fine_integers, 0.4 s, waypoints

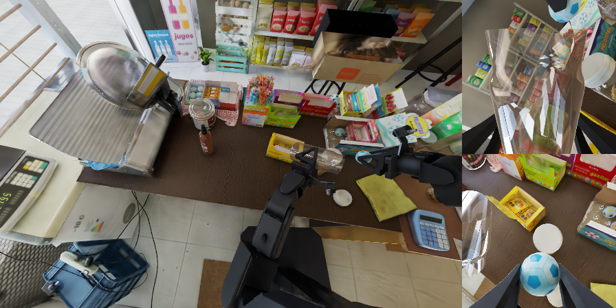R 379 -50 276, 54 35 -77, 42 -90 -12, 41. L 394 97 238, 76 -65 2, -31 -39 -87, 71. Camera 154 397 755, 43 -1 -90, 1 -100 2
37945,-4984,27589,-26834,-5286,-9267,4085,39416,9742,23845,-12990,15701,-20583,7066

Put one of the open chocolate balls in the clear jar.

31003,-1801,32005,-23677,-7407,-10277,3575,39419,9718,23834,-13001,15697,-20585,3007
